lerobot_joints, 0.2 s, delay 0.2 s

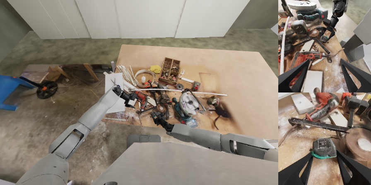R joints -18 -44 87 86 -48 10 -25, 355 -101 25, 66 43 -61, 55 -84 1, 64. L joints 14 35 -39 -83 -4 -8 76, 434 93 183, -28 -71 -64, -93 37 0, 88. Torso joints -30. Base. Camera 163 58 949, 44 1 -90, 0 -100 -1
{"right_j1.pos": -17.5, "right_j2.pos": -43.9, "right_j3.pos": 87.2, "right_j4.pos": 85.8, "right_j5.pos": -47.9, "right_j6.pos": 10.3, "right_j7.pos": -25.4, "right_grip.pos": 71, "left_j1.pos": 13.8, "left_j2.pos": 34.5, "left_j3.pos": -38.5, "left_j4.pos": -82.9, "left_j5.pos": -3.8, "left_j6.pos": -8.0, "left_j7.pos": 76.0, "left_grip.pos": 98, "t1.pos": -30.0, "forward.pos": 0.0, "left.pos": 0.0, "turn_left.pos": 0.0}

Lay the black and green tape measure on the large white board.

{"right_j1.pos": -17.8, "right_j2.pos": -45.9, "right_j3.pos": 87.3, "right_j4.pos": 91.4, "right_j5.pos": -48.4, "right_j6.pos": 7.1, "right_j7.pos": -26.0, "right_grip.pos": 50, "left_j1.pos": 13.8, "left_j2.pos": 34.5, "left_j3.pos": -38.5, "left_j4.pos": -82.9, "left_j5.pos": -3.8, "left_j6.pos": -8.0, "left_j7.pos": 76.0, "left_grip.pos": 98, "t1.pos": -30.0, "forward.pos": 0.0, "left.pos": 0.0, "turn_left.pos": 0.0}
